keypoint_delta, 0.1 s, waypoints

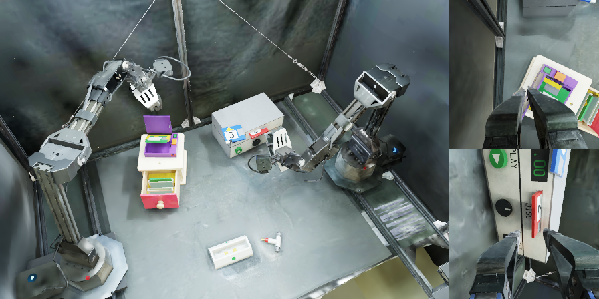R 154 962 779, -45 44 78, -22 -90 38, 27. L -214 830 806, 35 91 21, 49 1 -87, 0. Camera 1075, 0 80 61, 100 0 0

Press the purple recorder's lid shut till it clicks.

R499497499499504499498496503 L506532493492502499492502499
